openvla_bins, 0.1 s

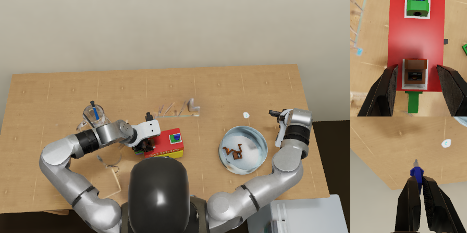R 355 10 971, 7 -1 100, -98 -20 7, 6. L -79 86 961, 47 25 85, 25 88 -40, 43. Camera 1046, 1 -39 -92

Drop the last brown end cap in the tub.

128 128 128 128 128 128 0 128 128 128 128 128 128 136
